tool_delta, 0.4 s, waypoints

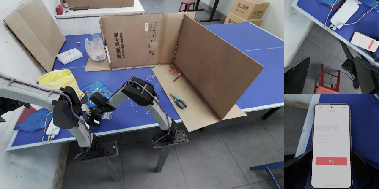R -338 770 431, -77 53 -36, -38 6 92, 76. L -526 463 315, -38 84 39, 71 -1 71, 87. Camera 793, 0 75 67, 100 0 0

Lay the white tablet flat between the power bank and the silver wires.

R497513508494502497464 L500500500500500500500
